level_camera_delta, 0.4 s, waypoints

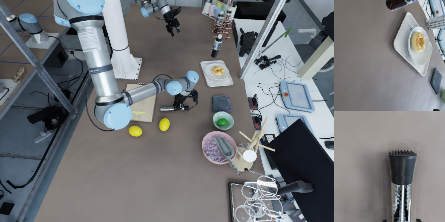R 72 984 715, -28 96 -2, 8 0 -100, 42. L 88 795 1314, 45 71 -54, 45 -70 -55, 88. Camera 1017, 1 82 57, 100 -1 0

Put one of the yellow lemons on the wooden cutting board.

R475427470505470495524 L500500500500500500499
